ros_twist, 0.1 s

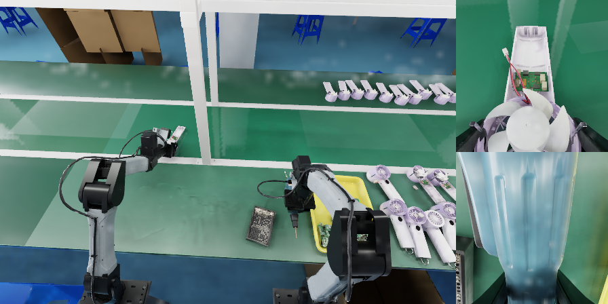R 292 -293 63, -3 0 -100, -5 -100 0, 31. L 616 261 36, 84 -17 -51, -19 -98 2, 63. Camera -57 -54 832, 63 2 -78, 5 -100 1

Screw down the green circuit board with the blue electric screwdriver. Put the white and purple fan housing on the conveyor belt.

right_twist: {linear: {x: 0.004, y: -0.008, z: 0.018}, angular: {x: 0.00, y: -0.09, z: -0.02}}
right_gripper: {position: 0.000}
left_twist: {linear: {x: 0.000, y: 0.000, z: 0.000}, angular: {x: -0.02, y: -0.02, z: -0.03}}
left_gripper: {position: 0.032}
